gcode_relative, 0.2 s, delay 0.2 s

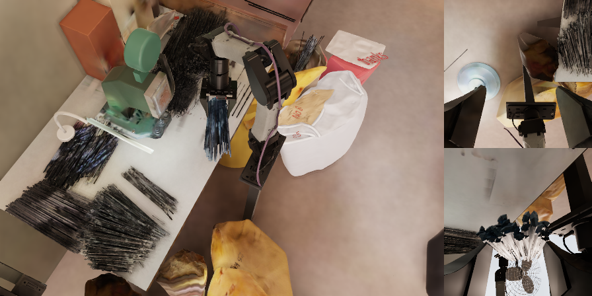R 187 -349 103, -11 28 -95, -92 -39 -1, 61. L 272 356 321, 47 0 -88, 0 -100 0, 87. Camera -101 194 1121, 19 -39 -90, -89 -45 0

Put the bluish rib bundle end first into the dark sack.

T1 G91 G1 X-1.1 Y-28.2 Z7.2 A-3.0 B-1.9 C-1.0 S20.5
T2 G91 G1 X0.0 Y0.0 Z0.0 A0.0 B0.0 C0.0 S87.0
